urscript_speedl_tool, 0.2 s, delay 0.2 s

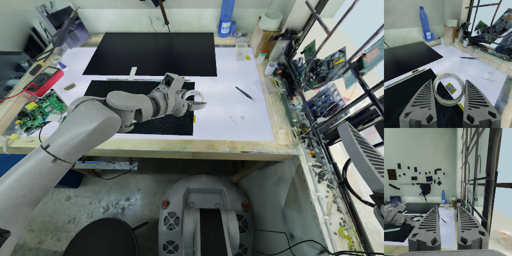R 307 238 129, -5 7 100, 100 0 5, 59. L 7 494 422, 53 59 61, 76 -1 -65, 99. Camera 551, 0 87 49, 100 1 0

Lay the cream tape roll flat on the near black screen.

speedl(in_tool([0.000, 0.000, 0.000, 0.00, 0.00, 0.00]), a=5) # right
rq_move(127) # right
speedl(in_tool([-0.010, -0.082, -0.008, 0.05, 0.00, -0.04]), a=5) # left
rq_move(73) # left
